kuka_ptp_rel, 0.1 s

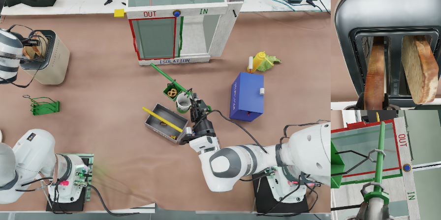R joints -53 1 143 -149 -100 97 68, 258 -73 309, 98 20 -5, 8 -17 98, 18. L joints 65 -3 -51 -137 -55 165 -114, 585 680 244, 57 -5 -82, 6 100 -2, 19. Camera -50 34 1037, 33 1 -94, -1 -100 -1

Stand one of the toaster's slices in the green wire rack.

R: GRIP(0.2)
L: PTP_REL {A1 0.06, A2 -2.27, A3 0.91, A4 0.60, A5 0.24, A6 -2.83, A7 -0.73}
